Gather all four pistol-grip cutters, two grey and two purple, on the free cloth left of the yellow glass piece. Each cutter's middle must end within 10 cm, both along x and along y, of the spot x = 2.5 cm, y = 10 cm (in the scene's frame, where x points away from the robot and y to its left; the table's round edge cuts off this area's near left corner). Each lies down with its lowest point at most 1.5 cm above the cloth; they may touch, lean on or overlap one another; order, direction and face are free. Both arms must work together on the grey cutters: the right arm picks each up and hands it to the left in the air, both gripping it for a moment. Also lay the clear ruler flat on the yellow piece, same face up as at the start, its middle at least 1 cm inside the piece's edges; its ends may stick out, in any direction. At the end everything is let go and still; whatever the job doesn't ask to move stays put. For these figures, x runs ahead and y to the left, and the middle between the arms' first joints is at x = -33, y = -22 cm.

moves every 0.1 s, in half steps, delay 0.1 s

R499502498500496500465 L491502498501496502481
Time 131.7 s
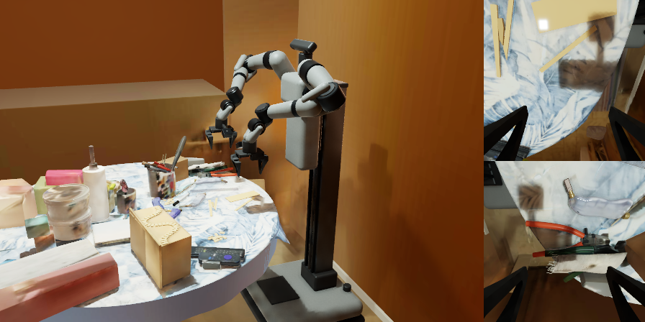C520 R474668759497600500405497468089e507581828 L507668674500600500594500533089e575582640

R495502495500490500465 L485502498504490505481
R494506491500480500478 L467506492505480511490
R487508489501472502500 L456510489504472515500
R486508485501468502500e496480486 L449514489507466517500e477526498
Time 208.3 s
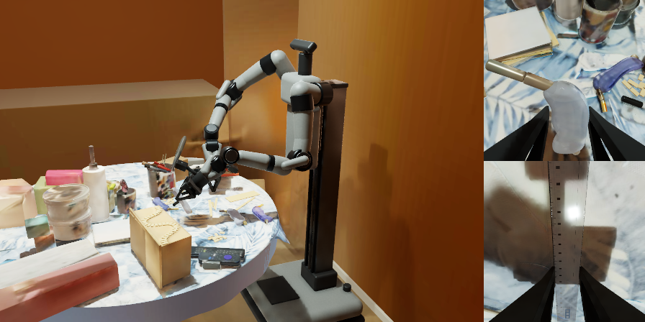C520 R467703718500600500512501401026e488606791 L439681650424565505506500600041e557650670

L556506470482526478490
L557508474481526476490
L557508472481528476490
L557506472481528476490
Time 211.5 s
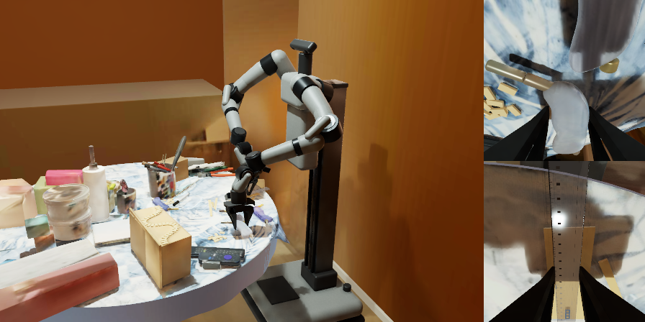C520 R504702705501600502552501414026e489608782 L499700623507599486594498535041e575609639

R496496493 L494512502
R496496495 L494506500
R496494495 L493504498
R496494495 L493502498
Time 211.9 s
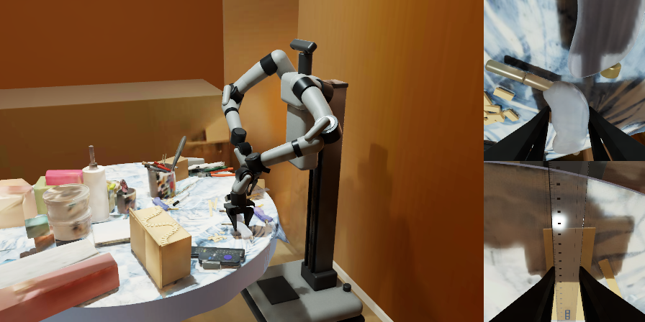C520 R504702705501600502552501414026e489609782 L499702623507599486594498535041e575610639

R496494495 L496502499
R496494495
R497496497
R499496496
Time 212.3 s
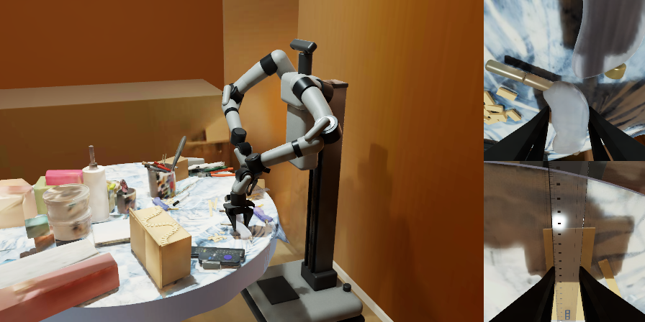C520 R504702705501600502552501415026e489609782 L498702623506599486594500535041e575610639

hold
R499498498498500501514 L500500500498502501514
R498498499498500501513 L500500500498502501509
R498500501501500502512 L501500502500500500509
hold
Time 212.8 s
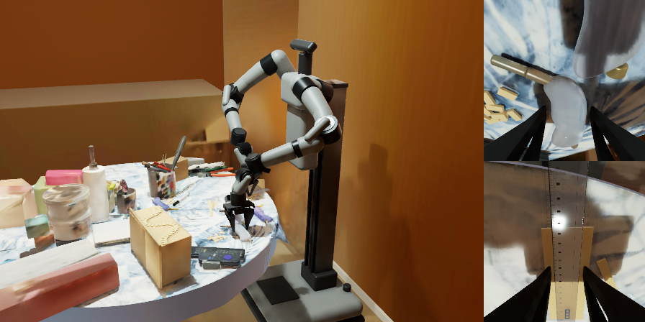C520 R504702705501600501552500415037e489609781 L498702623505599485594500534048e575610639

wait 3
L502496499
L502492499
L497466503
L491444506502498501500
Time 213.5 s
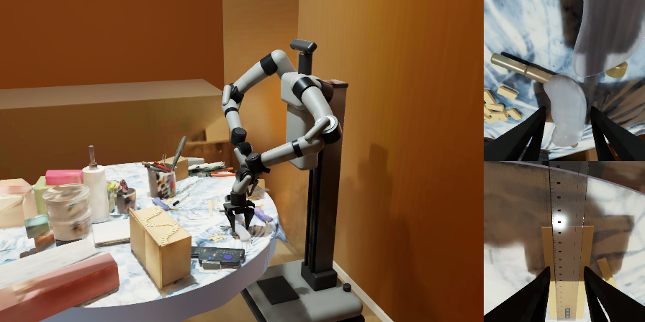C520 R504702705500600501552501415037e489609781 L498701623505599485594500534049e575610639

L469440517508490506500
L457450524512484507500
L466468526509488504500
R500494500 L457486539514490505500
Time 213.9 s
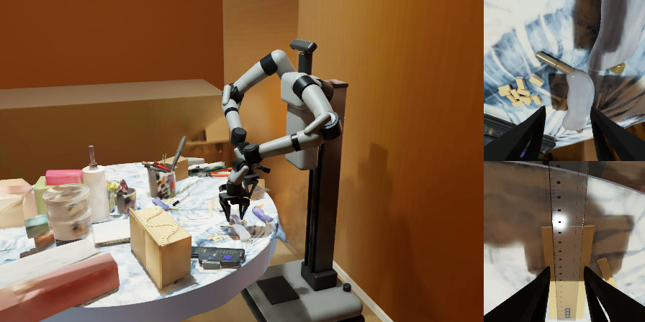C520 R504702705500600501552501415037e489608781 L492692625500599489592505540049e574607639

R500490500 L447492541517484508500
R500488500 L438494548519482509500
R500494500 L465496530512488505500
R501486502 L463496531512488505500
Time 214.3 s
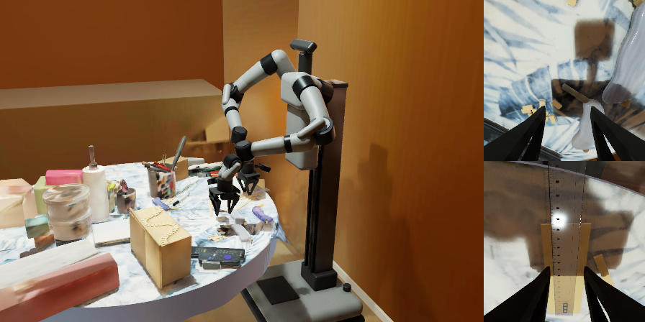C520 R504701704499600501553501415037e488607781 L481691633493600498587507548049e569613641

R501478504 L451496532515484508500
R501470502 L434494545518482512500
R498482501 L459494532512490507500
R496482507 L458494528511488509500
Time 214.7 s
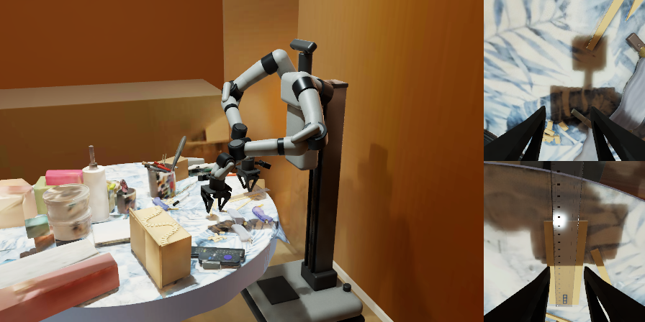C520 R505697704499600501553501416037e488605782 L472690640487599506582507557049e564618643

R496476516 L445492527513484511500
R493468519 L430494540516482514500
R493480512 L455498533511490509500
R493480519 L454494529511488509500
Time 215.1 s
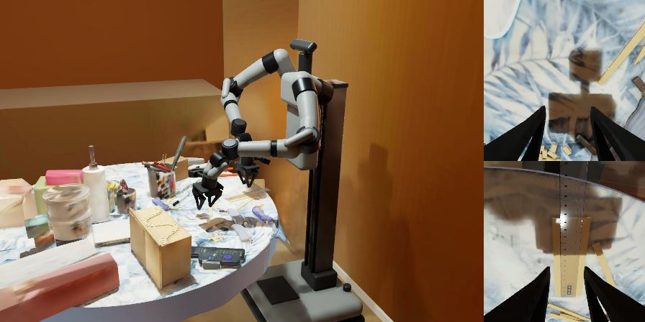C520 R503692706499600500553501415037e488601785 L462690646480597512576508564049e558623647

R494474531 L446494529513482511500
R488468539 L433494541516482514500
R490482525 L455496533511490509500
R494482522 L458496528510488508500
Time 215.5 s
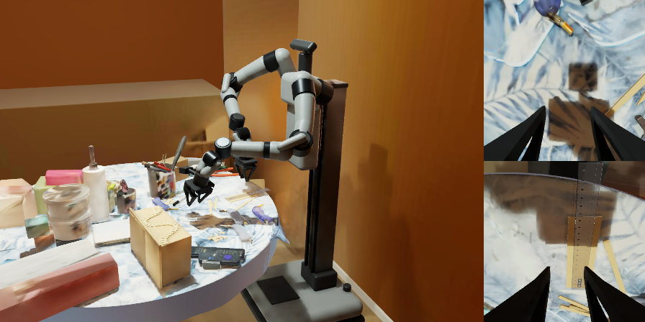C520 R501687711498600501553502415037e488597790 L452688652471594518569508572049e552627652

R495476526 L448498529513482509500
R494468531 L433494543516482514500
R489482522 L456494535511490509500
R495488514 L458498530512488507500
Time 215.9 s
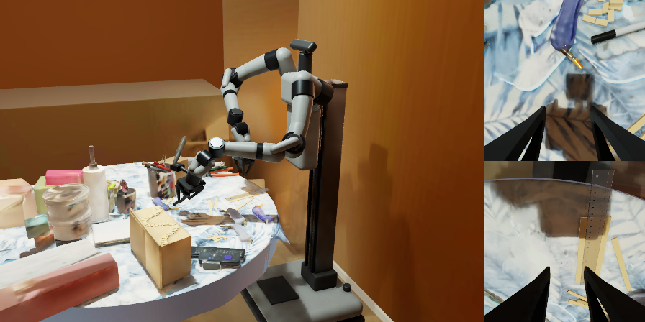C520 R499683716498600502552502415037e488592794 L442687658462590521562507578049e546631658

R501490510 L450500528515484508500
R503488510 L440496539516482512500
R500492508 L456494537511490509500
R501496504 L466504528510492506500
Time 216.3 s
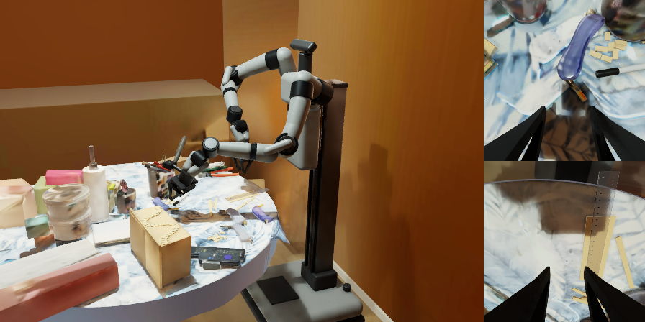C520 R499681718498600502553502415037e489590796 L432687663454585524553505584049e540634665

R504498501 L470510519508490506500
R504498501 L468508519508492506500
R504498501 L471504524508496506500
R506498498 L477504515505496505500
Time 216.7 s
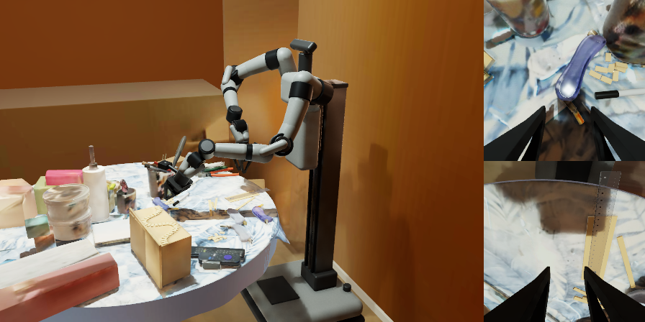C520 R499681719498600501552502415037e489590797 L427689667450583526548502588049e536635670

R504498499 L480498510504496505500
L486502508
L489504505
L490506503
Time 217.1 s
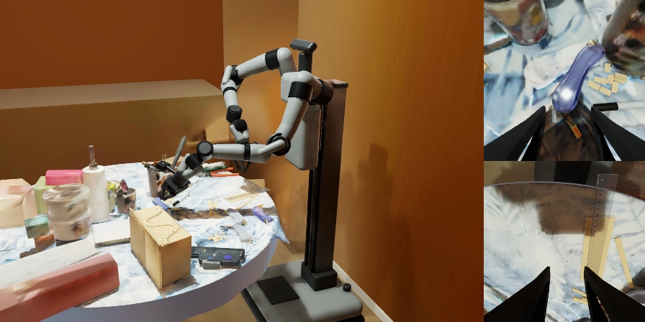C520 R499681718499600501552501415037e489590797 L424690669448581528547500588049e534635672

L488502501501498502500
L488500501
L488502503
L492500500
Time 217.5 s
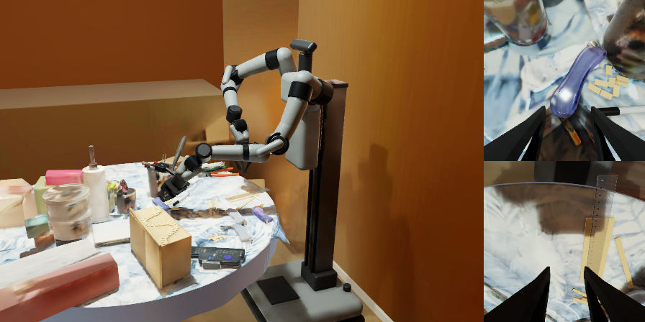C520 R499681719500600501552501415037e489590797 L423692670448581528546499589049e533635674

L493496498
L495494497
L495494497
L497494497
L497496497
L497496497
L498496499
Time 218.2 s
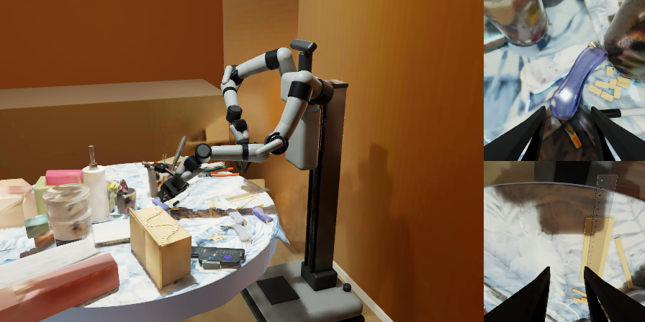C520 R499681718500600501552501415037e489590797 L423692670448581528546499589049e532634674

hold
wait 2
L495512504501502504510
L491526506504504505510
L494536508503504503506
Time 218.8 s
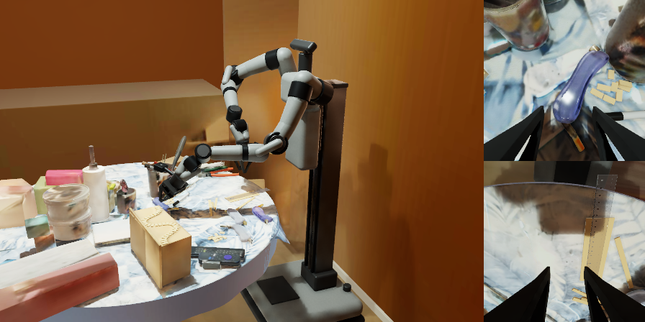C520 R499681718500600501552501415037e489590797 L421692670446579528547501588055e532634675

L496536507503502503500
L494526508503502503500
L498522507
L499518504
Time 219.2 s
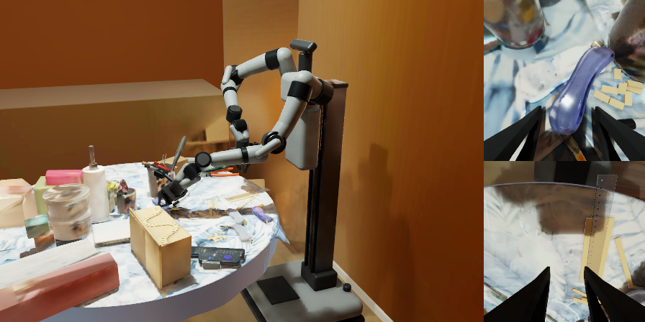C520 R499681718500600501552501415037e489590797 L420699671445577531548500588058e530634677

L496510501
L496508501
L501510502
L501508502501502502500
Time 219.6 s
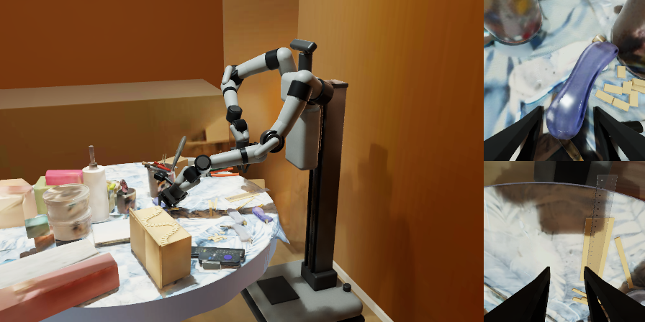C520 R499681719500600501552501415037e489590797 L420701671445577531549500587058e529633678

L501510502
L502514501
L502510501
L501504502
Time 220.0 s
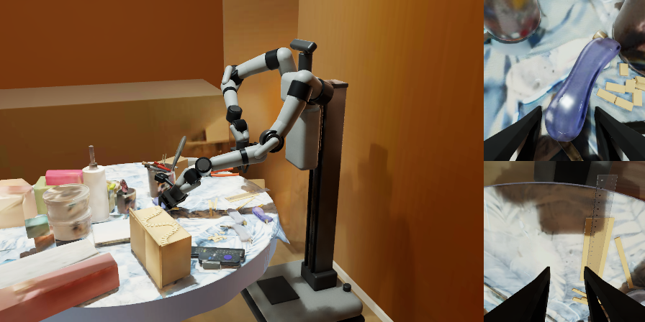C520 R499681718500600501552501415037e489590797 L420703671444577531549501587058e528633678

L501504502
L501504502
L502504501
L502504501
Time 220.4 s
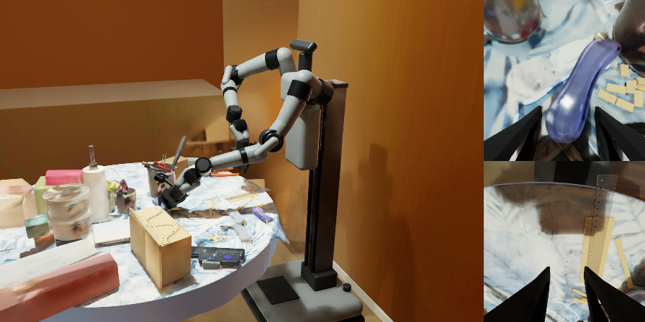C520 R499681719500600501552501415037e489590797 L420703671444577531549501587058e528633678

hold
L500500500501500498460
L502502501501500498460
L502502501499500498460
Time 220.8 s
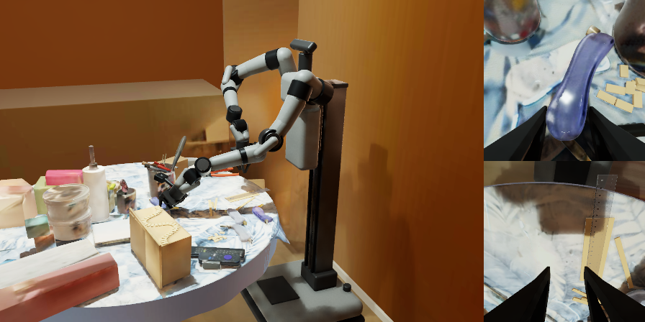C520 R499681719500600501552501415037e489590797 L420703671444577531549500587044e527632679

L500500500500500500460
L502502499500500500460
L502502499500500500460
hold
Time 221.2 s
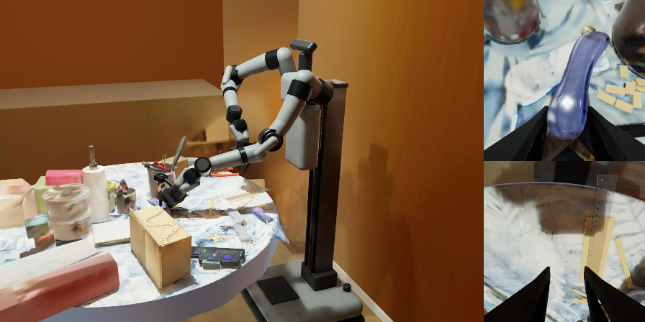C520 R499681719500600501552501415037e489590797 L420703671444577531549500587043e527632679

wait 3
L501494498
L503488495
L508472483
L511458478
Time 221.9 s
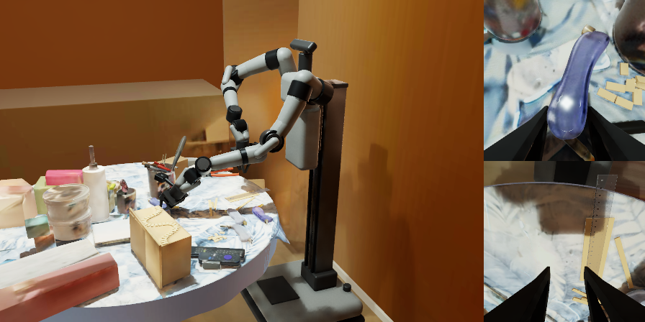C520 R499681719500600501552501415037e489590797 L421701670444577530548501587043e530634676

L527454470
L545458467504506499490
L564478468503508497490
L576496469503508495490
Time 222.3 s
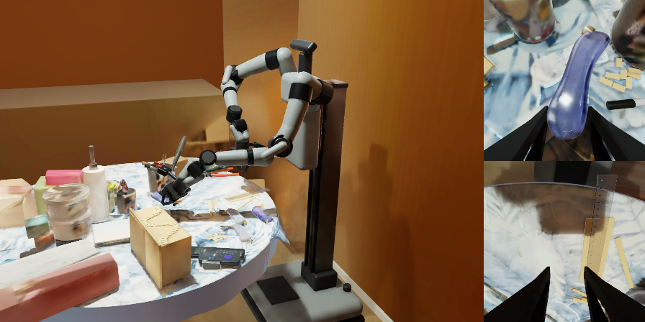C520 R499681719500600501552501415037e489590797 L427692662443576530549503587043e539637669

L567502480503508495490
L568504482503510497490
L570498483504512499490
L571498480503512497490
